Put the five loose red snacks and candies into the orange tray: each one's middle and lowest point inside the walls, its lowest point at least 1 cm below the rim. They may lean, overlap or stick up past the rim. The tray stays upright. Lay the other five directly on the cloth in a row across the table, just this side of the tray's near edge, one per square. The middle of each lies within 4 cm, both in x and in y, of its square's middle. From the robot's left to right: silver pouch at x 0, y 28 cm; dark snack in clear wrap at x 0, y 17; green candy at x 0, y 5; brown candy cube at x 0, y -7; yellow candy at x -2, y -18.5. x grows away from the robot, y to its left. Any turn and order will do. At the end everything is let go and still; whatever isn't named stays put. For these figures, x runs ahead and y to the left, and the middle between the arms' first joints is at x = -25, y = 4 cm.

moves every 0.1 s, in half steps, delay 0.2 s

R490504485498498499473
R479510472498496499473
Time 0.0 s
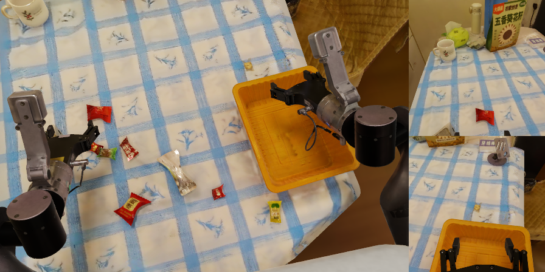C568 R547677354469560574592500539071e601667240 L436675327489556582599500514071e448668200

R457520445489474495482
R443528425480456489500
R451522429480446482500
R453518436480442480500e617416614
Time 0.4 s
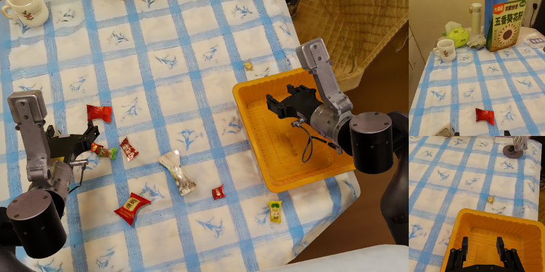C568 R540681345461565565586501550045e605665241 L436675327489556582599500514071e448668200

R465520445484442473500
R466522448487440470500
R460520446487440470500
R462520449492442469500
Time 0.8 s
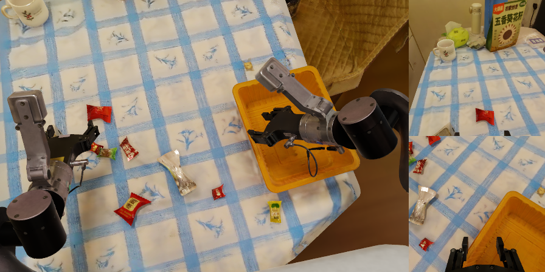C568 R529686330450580534557502582044e622650261 L436675327489556582599500514071e448668200

R463520451496442470500
R461522452497440470500
R458528454502440469500
R457532451504440468500
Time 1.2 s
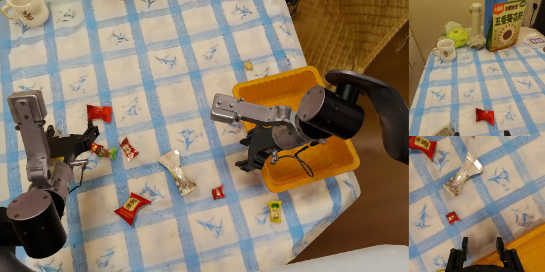C568 R521692316460591506517502599044e621633285 L436675327489556582599500514071e448668200

R459546452505448472500
R461558459506456479500
R479554472504474486500e440484530
R490540489502490494500e470492513
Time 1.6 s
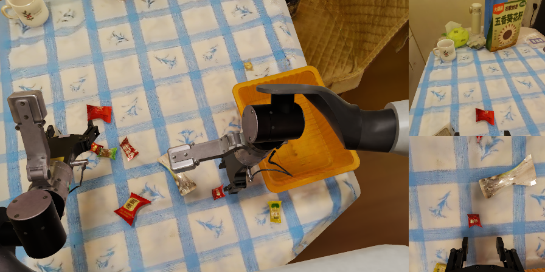C568 R512700305479598495478500597044e605624301 L436675327489556582599500514071e448668200

R499520502
R500506500
hold
hold
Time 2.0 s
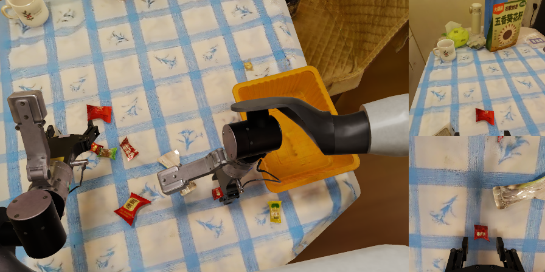C568 R510707303484598494470501595044e598623304 L436675327489556582599500514071e448668200

R498514499
R494526498
R495536495
R497538495
R501530496500500500494
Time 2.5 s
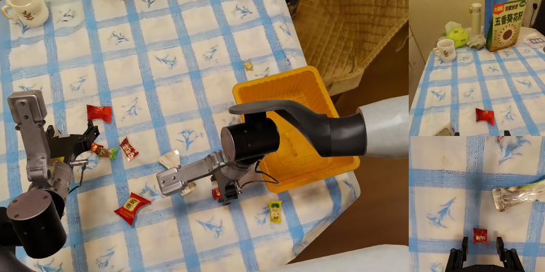C568 R510710303483598495470500595044e597624304 L436675327489556582599500514071e448668200

R501520498500500500494
R501510498500500500488e495492505
R500504500500500500488e494488507
R501498504502498499488
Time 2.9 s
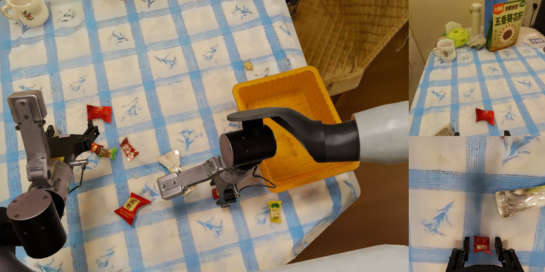C568 R509715302483598494470500595038e596627303 L436675327489556582599500514071e448668200

R499498502500500500488
R499500502500500500488
R499500502500500500488
R499500502500500500494
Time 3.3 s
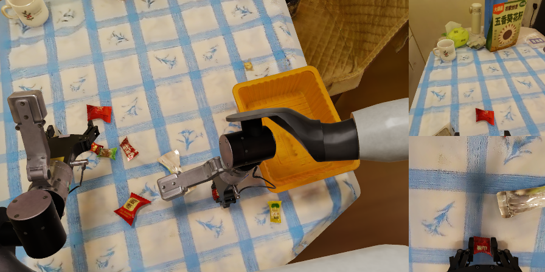C568 R509715302483598494470500595026e595625304 L436675327489556582599500514071e448668200

R500500500500500500494
R500500500500500500494
R500486500500500500504
R500472500
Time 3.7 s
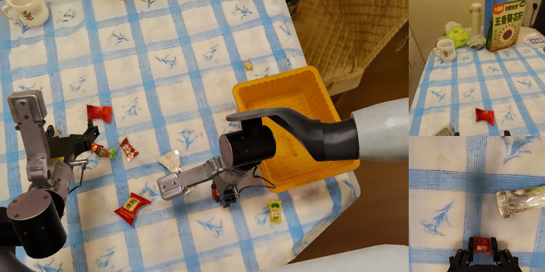C568 R509715302484598494470500595026e595625304 L436675327489556582599500514071e448668200

R507436504500496500500
R514408508500492500500
R544404528503480503500
R574410540503470503500
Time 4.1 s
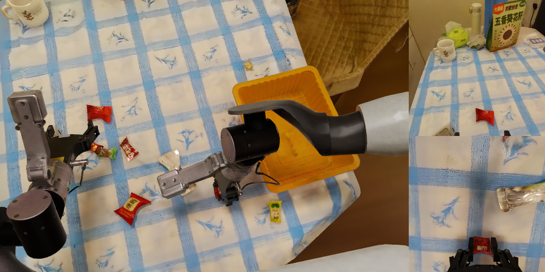C568 R511704302484599493467502594026e599617305 L436675327489556582599500514071e448668200

R605438555504468499500e578396479
R615460559504466499500e580422465
R624484562503468497500
R623500559501470498500
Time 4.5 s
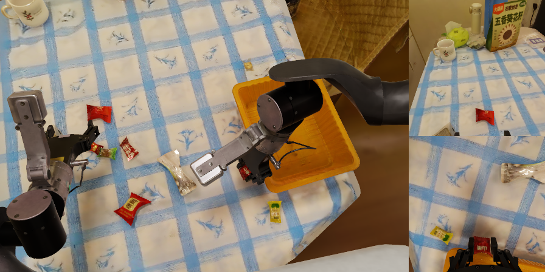C568 R526692309484598490446500584026e610602303 L436675327489556582599500514071e448668200

R620522556500470500500
R616540554500468500500
R593564539499476498500
R568582526499482498500
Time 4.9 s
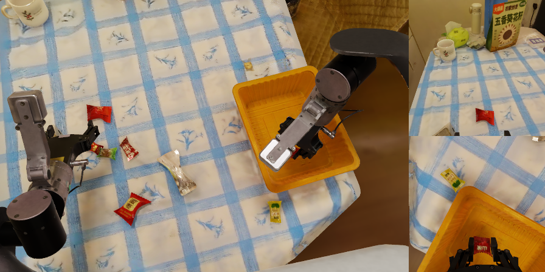C568 R554694322488598487424499564026e623597296 L436675327489556582599500514071e448668200

R537582508498490499500
R519572499499498498500
R507550496
R502532494
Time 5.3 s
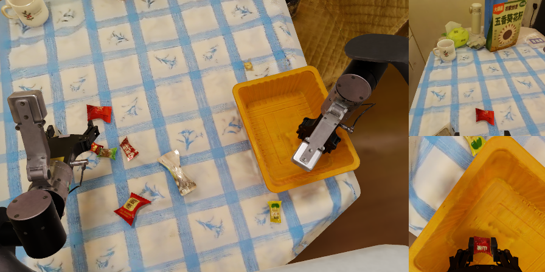C568 R562708327489599487419499558026e624600295 L436675327489556582599500514071e448668200

R501516496498500499515
R501510496498500499515
R501506498500500500511
hold
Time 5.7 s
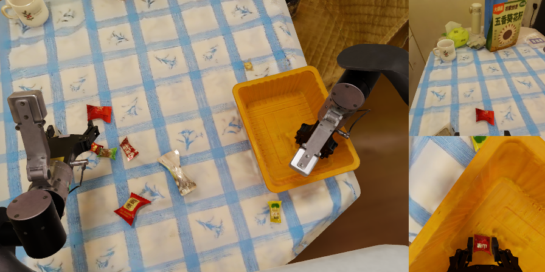C568 R563713326490599486419500558038e622603296 L436675327489556582599500514071e448668200

hold
hold
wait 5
R500482500
R500466500
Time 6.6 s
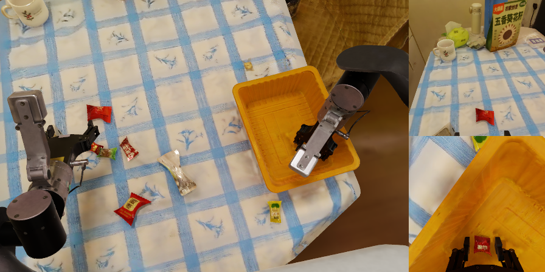C568 R563714326490599486419500558040e622603296 L436675327489556582599500514071e448668200

R497426503501498502505
R495394505501498502505
R483388493506490500500
R475396479509482498500
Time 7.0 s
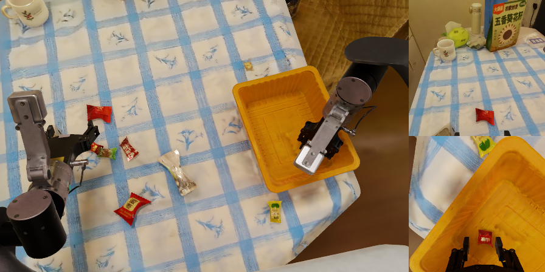C568 R563704325491598485418501557042e624599294 L436675327489556582599500514071e448668200

R455434445509472498500
R441468424511468499500
R433488400509462496500
R431494395511462497500
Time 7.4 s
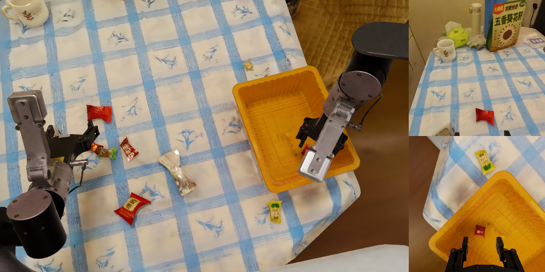C568 R557688317495599489411500545044e627593292 L436675327489556582599500514071e448668200

R438514407511464497500e441480544
R451532421509468498500e429486548
R472560449507472498500
R483582469505478497500
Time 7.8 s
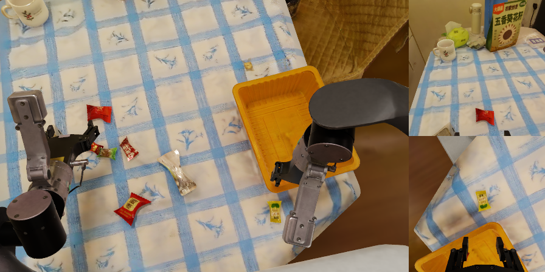C568 R543690296499600498402499519044e617592299 L436675327489556582599500514071e448668200

R497570481501490496500
R501546490
R502520499
R502506501
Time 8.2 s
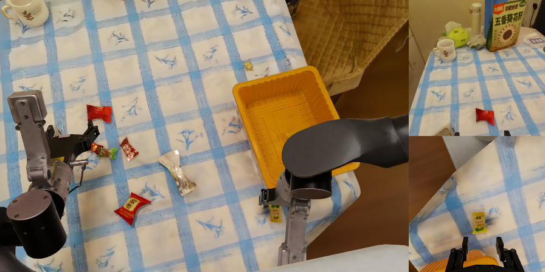C568 R541702292500600500400500510044e609595304 L436675327489556582599500514071e448668200

hold
hold
R501518502
R504536501
R505550497
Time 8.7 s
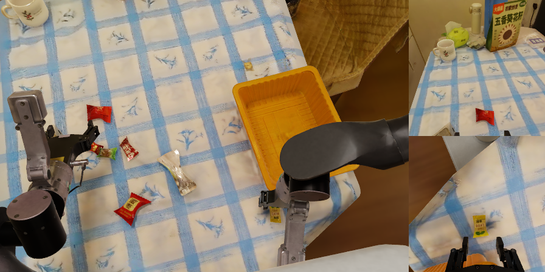C568 R541704292500600500400500510044e608597305 L436675327489556582599500514071e448668200

R505554497
R502540499498498499494e498536499
R502524499498498499494e505530497
R501510498500502500488
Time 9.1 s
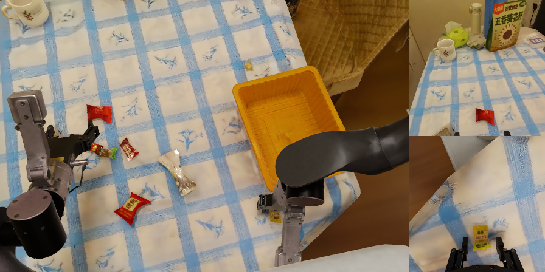C568 R541714292500600500400500509043e606602306 L436675327489556582599500514071e448668200

R500502500500502500488
R498500501500500500488
R498500501500500500488
R498500501500500500488
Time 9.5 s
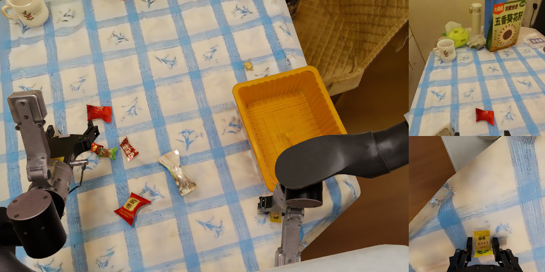C568 R542716292500600500400500509029e606605305 L436675327489556582599500514071e448668200

R499500502500500500488
R499500502500500500494
R500500500500500500494
R501484496500500500494
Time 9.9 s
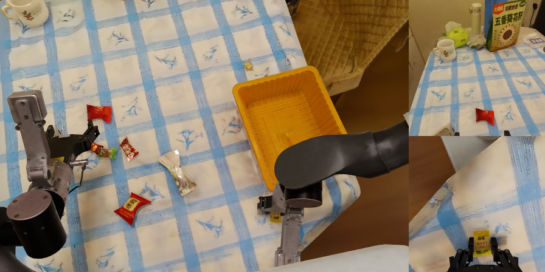C568 R542716292500600500400500509027e606605305 L436675327489556582599500514071e448668200

R502468492500500500504
R500430492
R500400492
R523404506501492502500
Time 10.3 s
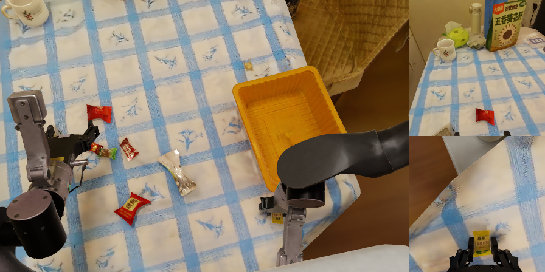C568 R543709290501600499400501510027e610601303 L436675327489556582599500514071e448668200

R551422518503484503500
R584464526504484501500
R601498525502482501500
R579546515498488499500
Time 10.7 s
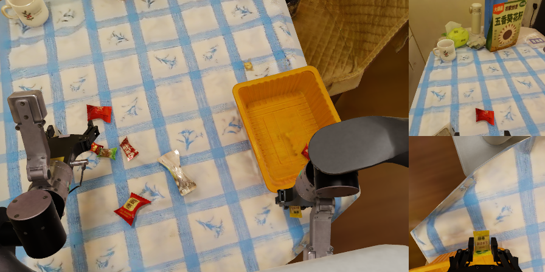C568 R552694293500600501400500499027e622594296 L436675327489556582599500514071e448668200

R545580508498494499500
R525586498e499548504
R511580490e494554509
R501558488
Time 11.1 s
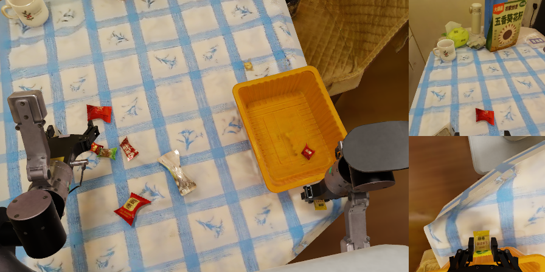C568 R564707296500600501400500491027e630597289 L436675327489556582599500514071e448668200

R503536490
R501516498500500500515
R501508498500500500515
R501504498500500500511e506510491
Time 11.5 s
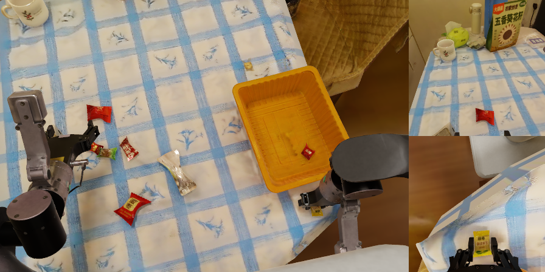C568 R564715295500600500400500492030e629603290 L436675327489556582599500514071e448668200

Re506510491
hold
hold
hold
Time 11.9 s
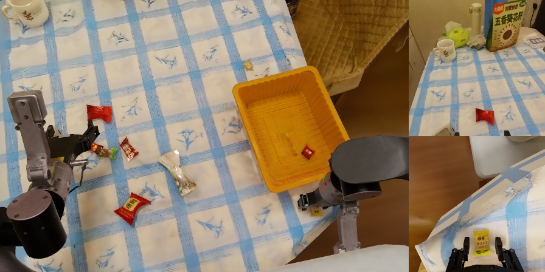C568 R564715295500600500400500492040e629604290 L436675327489556582599500514071e448668200

hold
R500482500 L507510487498502499500
R500462500 L517522474496504499500
R502430507493516502530 L534542449482522499500
R507408514487534503530 L547556432465538499500
R512416534484550504520 L541558424459544506500
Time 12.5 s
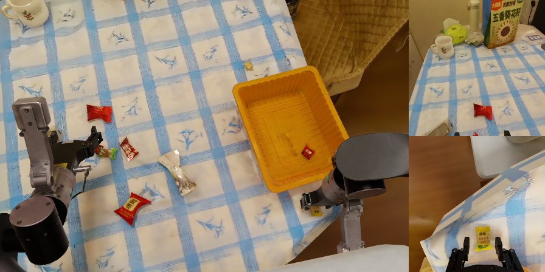C568 R565710294501600498400501495045e631602288 L439678323493559580600499509071e446667197

R516432540482558506505 L541556424459548508500e351410500
R528448549482562506500 L542556426457550513500e334378524
R532458552481564509500 L527562422455552521500
R537468555482564512500 L528558427463546521500
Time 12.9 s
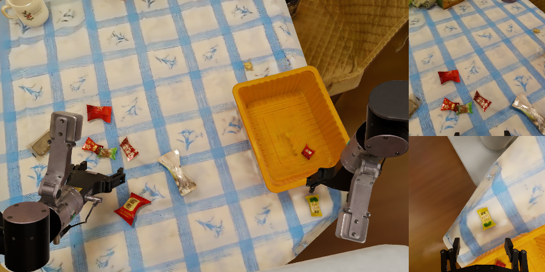C568 R568695298495598483405500531070e638598279 L451690307517579558597497476071e425654195

R541474556482562512500 L528554435470538521500
R543480557483564516500 L525540451482522512500e465450540
R544484559487564517500 L509522473496508507500
R547490556489564520500 L508510486
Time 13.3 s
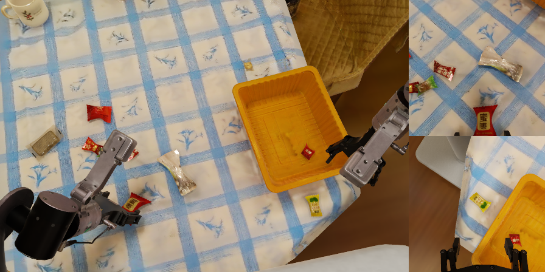C568 R575688308475594475429500571070e642598271 L459702293519593531586499449071e406636205

R545492555488562522500 L504504493
R550494555490564522500 Le489478511
R548496552494564521500 Le486472515
R554496554495556519500 L495498503
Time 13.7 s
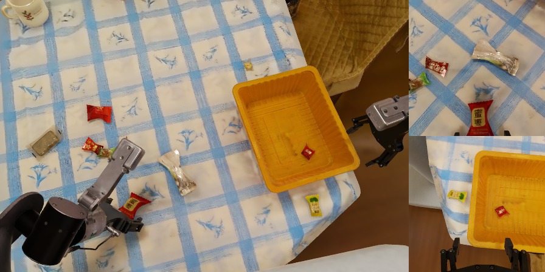C568 R584685322448584487474499597070e646599263 L460704290519594529585499447071e404633206

R557494559497548518500
R545496547499528510500
R532500529499510502500 Le488476513
R512500516 Le488476513
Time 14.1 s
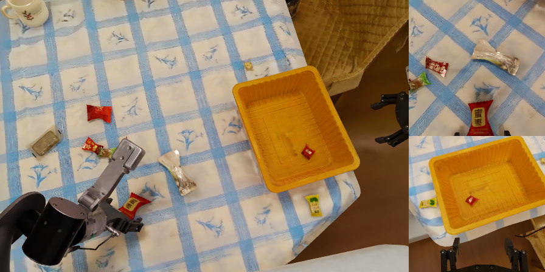C568 R593683332436577504506500600070e647599258 L460704290518594529585500447071e403631207

R503502503 L491500502
hold
hold
hold
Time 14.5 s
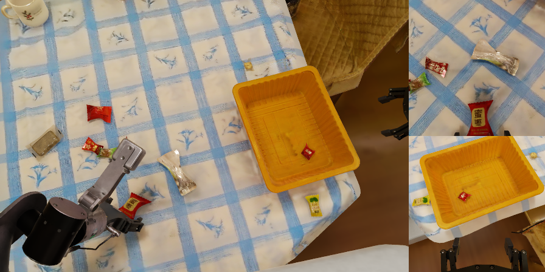C568 R596683335436577506509500600070e647599260 L460704290518594530584501447071e402629208

hold
hold
hold
hold
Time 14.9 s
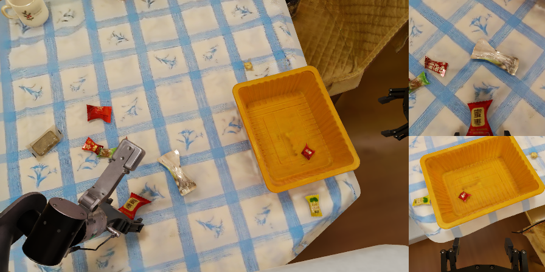C568 R596683335436577506509500600070e647599260 L460704290518594529585500447071e402628208

L504508507
L510516517
L515532523
L516544525e509518536
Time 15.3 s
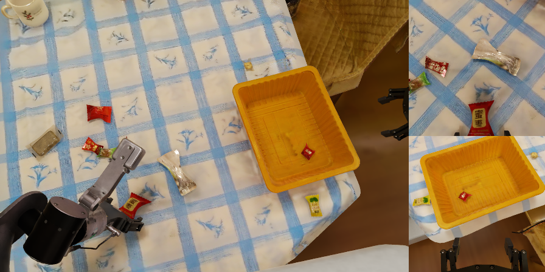C568 R596683335436577506509500600070e647599260 L460705291518594529585500447071e402629210

L515542514e504508530
L506534508
L503524503498500499494
L504516499498500499494
